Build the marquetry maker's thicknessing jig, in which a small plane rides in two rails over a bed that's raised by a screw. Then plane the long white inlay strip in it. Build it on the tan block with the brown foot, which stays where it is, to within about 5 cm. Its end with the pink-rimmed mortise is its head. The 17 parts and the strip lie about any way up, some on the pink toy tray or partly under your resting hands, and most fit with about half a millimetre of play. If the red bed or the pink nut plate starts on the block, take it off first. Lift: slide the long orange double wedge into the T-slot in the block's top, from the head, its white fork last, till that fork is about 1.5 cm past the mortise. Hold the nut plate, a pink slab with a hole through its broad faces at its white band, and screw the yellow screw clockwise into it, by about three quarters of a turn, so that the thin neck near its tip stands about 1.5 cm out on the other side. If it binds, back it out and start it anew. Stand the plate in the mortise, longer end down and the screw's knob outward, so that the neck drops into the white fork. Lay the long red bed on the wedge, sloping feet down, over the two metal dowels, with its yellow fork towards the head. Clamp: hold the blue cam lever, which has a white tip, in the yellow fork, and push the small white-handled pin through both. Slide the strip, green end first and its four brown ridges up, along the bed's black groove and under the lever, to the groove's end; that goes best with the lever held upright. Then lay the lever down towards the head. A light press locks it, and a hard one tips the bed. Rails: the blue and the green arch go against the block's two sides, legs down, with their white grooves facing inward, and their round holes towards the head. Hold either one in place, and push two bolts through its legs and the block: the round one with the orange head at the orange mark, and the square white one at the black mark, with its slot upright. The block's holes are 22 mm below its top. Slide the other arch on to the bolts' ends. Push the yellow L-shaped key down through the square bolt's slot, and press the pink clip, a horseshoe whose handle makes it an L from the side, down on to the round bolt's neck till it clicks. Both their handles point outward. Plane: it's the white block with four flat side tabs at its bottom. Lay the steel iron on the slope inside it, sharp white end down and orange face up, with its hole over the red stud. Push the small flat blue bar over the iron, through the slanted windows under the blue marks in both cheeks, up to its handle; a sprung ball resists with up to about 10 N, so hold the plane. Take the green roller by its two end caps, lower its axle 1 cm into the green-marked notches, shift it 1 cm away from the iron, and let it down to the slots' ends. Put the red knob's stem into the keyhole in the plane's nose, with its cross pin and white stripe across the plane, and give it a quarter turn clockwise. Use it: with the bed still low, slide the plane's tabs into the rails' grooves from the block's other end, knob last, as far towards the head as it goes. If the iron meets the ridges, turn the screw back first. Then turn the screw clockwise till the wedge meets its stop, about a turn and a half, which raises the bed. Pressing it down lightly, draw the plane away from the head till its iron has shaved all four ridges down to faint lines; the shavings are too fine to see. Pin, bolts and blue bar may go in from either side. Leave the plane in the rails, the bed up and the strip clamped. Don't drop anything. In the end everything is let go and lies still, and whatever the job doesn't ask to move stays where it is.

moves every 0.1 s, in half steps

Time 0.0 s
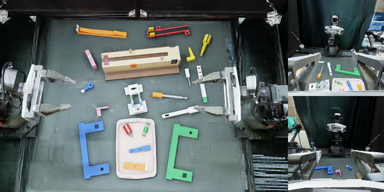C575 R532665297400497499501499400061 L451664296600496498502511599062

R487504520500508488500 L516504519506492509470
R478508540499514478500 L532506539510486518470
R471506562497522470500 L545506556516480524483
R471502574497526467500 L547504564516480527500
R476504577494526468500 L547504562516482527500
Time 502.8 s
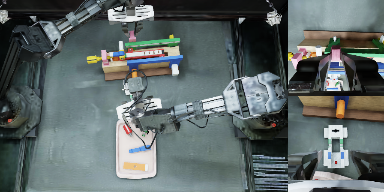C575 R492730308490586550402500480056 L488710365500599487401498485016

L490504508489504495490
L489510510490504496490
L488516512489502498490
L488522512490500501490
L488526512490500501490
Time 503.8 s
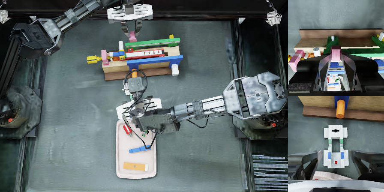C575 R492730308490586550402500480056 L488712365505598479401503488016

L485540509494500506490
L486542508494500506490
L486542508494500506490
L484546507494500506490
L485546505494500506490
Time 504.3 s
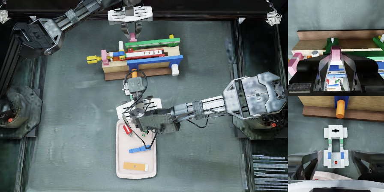C575 R492730308490586550402500480056 L488716365506597478401503488015

L485538505494500506490
L484532507494500506490
L484530507494498506490
L485530505494500506490
L485528505494500506490
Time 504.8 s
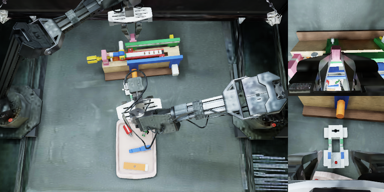C575 R492730308490586550402500480056 L488717365506597478401503488015

L486526508496500507490
L485528505496498507490
L485526505496498507490
L485526505496500507490
L485526505496500507490
L485526505496500507490
L485526505496498507490
L485526505496498507490
L485526505496500507490
L485526505496500507490
L485524505494500506490
L485524505494500506490
L485524505496498507490
L485524505496498507490
L485526505496500507490
L485526505496500507490
L485524505494500506490
L485524505496500507490
L485526505496498507490
L485526505496498507490
L485526505496500507490
L485526505496500507490
L485526505496500507490
L485524505496500507490
L485524505496500507490
L486520503497498505490
L488518504497498505490
L488518504495500504490
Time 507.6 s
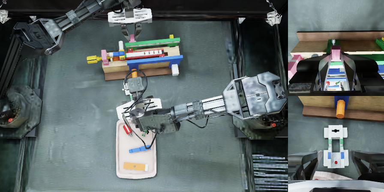C575 R492730308490586550402500480056 L487718365505597477401502488015

L488516504
L488516504
L488516504
L490514505
L490514505
L492512505
L495508504
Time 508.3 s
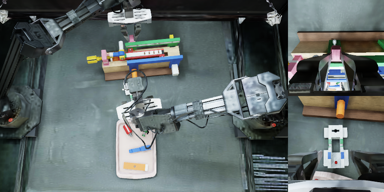C575 R492730308490586550402500480056 L487719365504597476401501488015

L495508504
L495508504
L495508504
L495508504
L495506504
L495504504
L497502505
L497500505
L497502505
L497500505
L497500505
L497500505
L497500505
L497500505
L497500505
L497500505
hold
L498502503
L498504503
L499506502
L499508502
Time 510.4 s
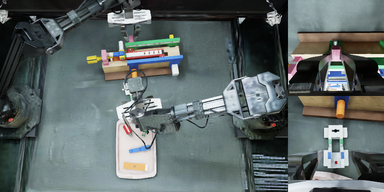C575 R492730308490586550402500480056 L486721365503597475401500488015

L499508502
L499510502
L499510502
L497510501
L499510502
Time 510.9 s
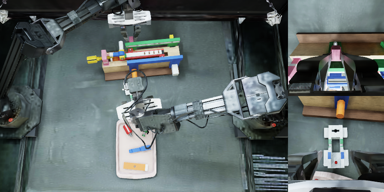C575 R492730308490586550402500480056 L486722365503597475401500488015

L499508502
L497510501
L497512501503500502490
L499510502
L500510500
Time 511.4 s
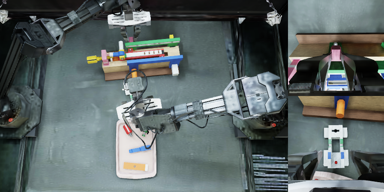C575 R492730308490586550402500480056 L486723365503597475401500488015

L500510500
L500508500
L500508500
L500510500
L500510500
L500510500
L500508500
L500510500
L500510500
L498510499
L498510499
L500510500
L500508500
L500510500
L498514499
L498516499
L497518501
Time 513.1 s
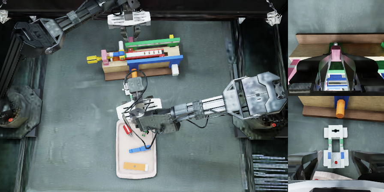C575 R492730308490586550402500480056 L486723365504597475401501488015

L499520502
L499524502
L499526502
L499528502
L499532502
